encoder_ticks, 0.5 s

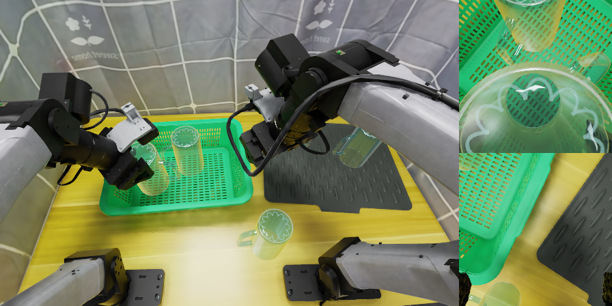R joints 31 73 71 -69 1 1, 231 -96 193, 27 14 -95, 49 -87 1, 93. L joints 4 60 51 -61 22 48, 222 183 154, 34 -34 -88, -74 -67 -3, 71. Camera -67 3 592, 59 -3 -81, -3 -100 2
2398,2881,2855,1258,2060,2057,93,2093,2728,2626,1358,2294,2590,71

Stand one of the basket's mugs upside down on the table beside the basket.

2315,2959,2929,1279,2051,2047,94,2063,2764,2841,1147,2303,2604,65
